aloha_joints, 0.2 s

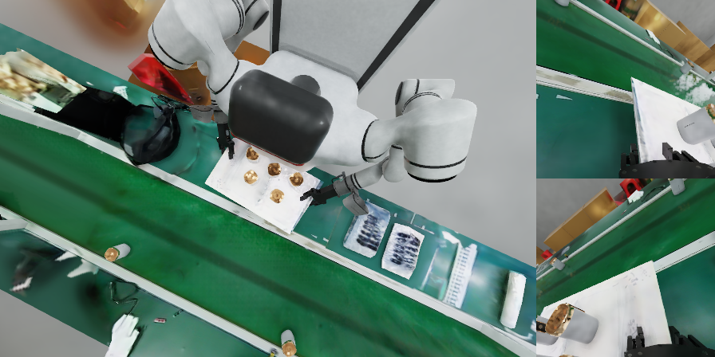R joints -69 113 -103 -90 -72 -51 96, 92 -210 83, 69 33 -64, -8 -84 -53, 42. L joints 59 -113 104 97 87 52 -111, 129 167 82, 59 -50 -64, -13 -84 53, 42. Camera 189 24 896, -9 -5 -99, -42 91 0
[1.027, -1.968, 1.821, 1.685, 1.524, 0.909, -1.936, 0.65, -1.205, 1.972, -1.792, -1.579, -1.251, -0.896, 1.669, 0.65]

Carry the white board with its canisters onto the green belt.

[1.025, -1.967, 1.820, 1.683, 1.520, 0.908, -1.936, 0.46, -1.209, 1.974, -1.793, -1.582, -1.251, -0.895, 1.668, 0.46]
